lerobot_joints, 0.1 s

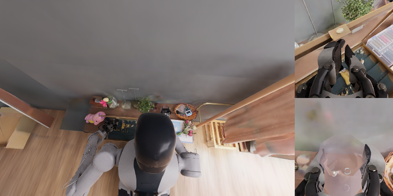R joints -82 -69 55 -90 -70 30 -6, 506 -148 153, 99 5 -11, 6 -100 5, 63. L joints 138 -56 -116 -119 61 -36 10, 296 307 241, 80 -55 -25, -57 -82 0, 0. Camera 19 18 1316, 45 3 -89, 9 -100 1
{"right_j1.pos": -82.0, "right_j2.pos": -69.4, "right_j3.pos": 55.3, "right_j4.pos": -90.5, "right_j5.pos": -70.3, "right_j6.pos": 30.0, "right_j7.pos": -5.8, "right_grip.pos": 52, "left_j1.pos": 138.0, "left_j2.pos": -55.9, "left_j3.pos": -115.9, "left_j4.pos": -119.0, "left_j5.pos": 61.0, "left_j6.pos": -35.6, "left_j7.pos": 10.3, "left_grip.pos": 0}

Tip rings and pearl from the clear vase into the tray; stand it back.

{"right_j1.pos": -84.0, "right_j2.pos": -56.9, "right_j3.pos": 53.9, "right_j4.pos": -100.6, "right_j5.pos": -71.4, "right_j6.pos": 18.1, "right_j7.pos": -6.1, "right_grip.pos": 19, "left_j1.pos": 138.0, "left_j2.pos": -55.9, "left_j3.pos": -115.9, "left_j4.pos": -119.0, "left_j5.pos": 61.0, "left_j6.pos": -35.6, "left_j7.pos": 10.2, "left_grip.pos": 0}
